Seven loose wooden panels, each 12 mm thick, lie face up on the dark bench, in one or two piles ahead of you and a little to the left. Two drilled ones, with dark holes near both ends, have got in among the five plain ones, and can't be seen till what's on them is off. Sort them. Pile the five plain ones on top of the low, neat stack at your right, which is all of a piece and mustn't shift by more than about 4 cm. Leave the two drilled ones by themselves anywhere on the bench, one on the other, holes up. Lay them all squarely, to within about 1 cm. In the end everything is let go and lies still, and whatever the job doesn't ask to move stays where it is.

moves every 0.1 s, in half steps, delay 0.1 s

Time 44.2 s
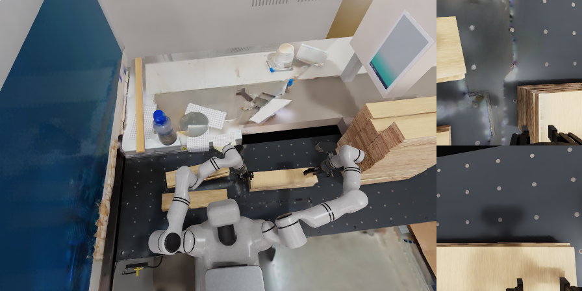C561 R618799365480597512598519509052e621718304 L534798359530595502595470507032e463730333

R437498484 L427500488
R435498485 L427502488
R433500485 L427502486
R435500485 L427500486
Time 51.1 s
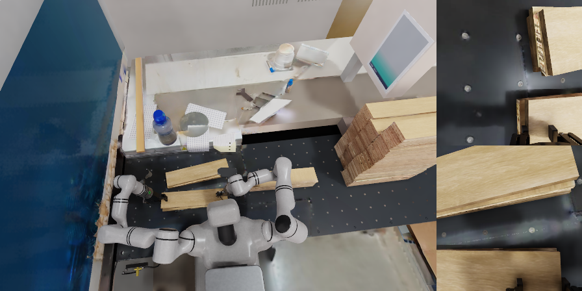C561 R500816341481597512598518509052e566738345 L417816335529596501596471507033e390745282

R482492498 L516494504
R484492498 L516494504
R484492498 L514494503
R482494498 L514494503
R482494498 L516494504
R484492498 L516494504
R492484499 L524484504
R502474502 L533474507
R513464507 L545462513503502494500
R521456508 L553456513503502494500
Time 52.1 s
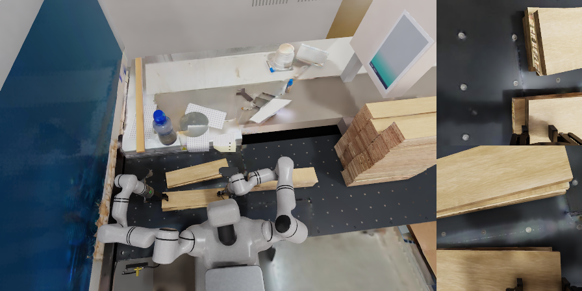C561 R502814341481597512598518509052e568736345 L419814335529596501595471508033e390744283

R527450511 L559450514502504496500
R531446511 L563444514504506496500
R537448514 L569446517504506496500
R541452514 L573450516503504494500
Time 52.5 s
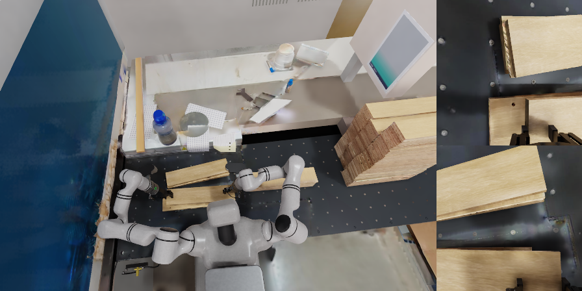C561 R511805343481598511598518509052e577730345 L428805337528596502595472509033e390742288

R547464515 L579462518503506494500
R551472515 L583472519502506496500
R555484516e572504463 L587482517503506494500
R557490516e571510457 L587488517505506494500
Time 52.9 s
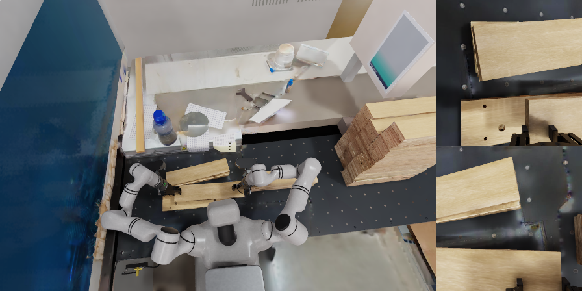C561 R523799346481597512598518510052e590726340 L440799340528596501596472509033e393740297

R557496512 L589492519505504494500
R559496514 L590490521503504494500
R557494514 L588490521503504494500
R557494514 L588490521505504494500
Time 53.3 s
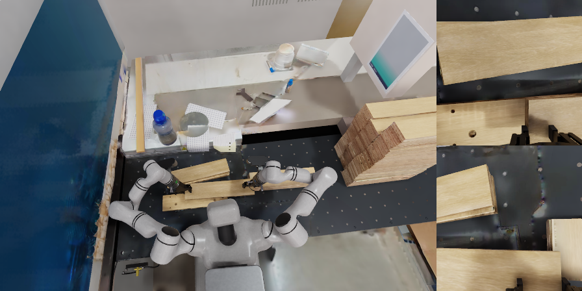C561 R537799349481597512598518510052e604727330 L454799342528596501595472509033e399741306

R557496514 L589490519505504494500
R559496512 L589490517503504494500
R559496512 L589490519503504494500
R557496512 L589490519503504494500
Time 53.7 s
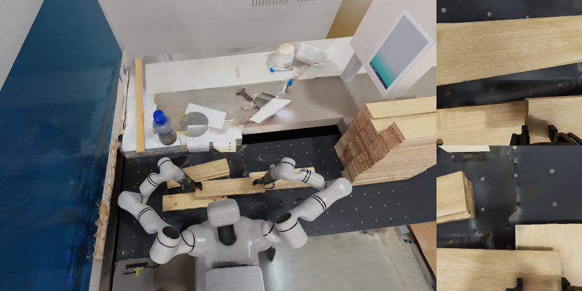C561 R551798352480597512598519510052e614725319 L468799345528596502596472508033e407741315

R557496512 L589492519503504494500
R559496512 L589492517503504494500
R557496512e521506456 L589490517
R557496512e516508459 L589490515
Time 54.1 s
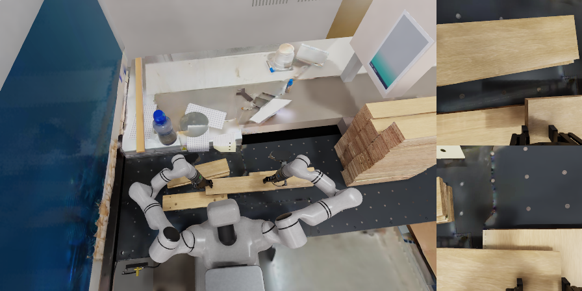C561 R565798355480597512598519510052e619724309 L482799348529596502596471507033e417741323

R557498508 L589490515
R557498508 L589490515
R557496510 L589490515
R557496510 L589492515e572498521
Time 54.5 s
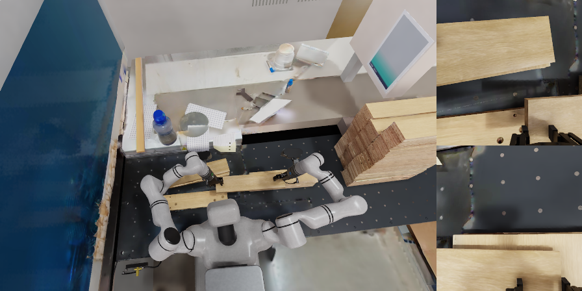C561 R579798358480597512598519510052e622725303 L496798351529596502596471507033e429739329

R557496510 L589492515e575496518
R555496510 L589492511
R555496510 L587492511
R555494512 L587492511
